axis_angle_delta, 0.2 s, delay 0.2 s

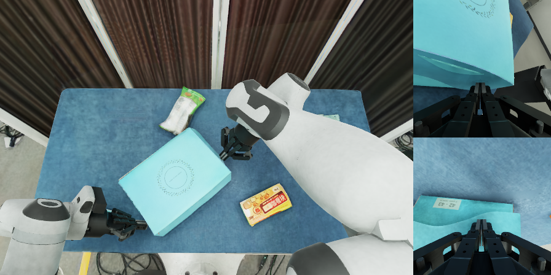R 507 -37 80, -35 47 -81, -70 -71 -11, 1. L 274 192 84, 4 -78 -63, -53 -55 64, 1. Camera 256 -8 868, 36 4 -93, 9 -100 -1

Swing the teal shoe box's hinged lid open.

right position: -1.1 0.2 0.4; rotation: -0.57 0.44 -0.69 0.6; gripper: 0.0
left position: 0.5 -0.1 -0.2; rotation: -0.18 -0.34 -0.92 0.4; gripper: 0.0
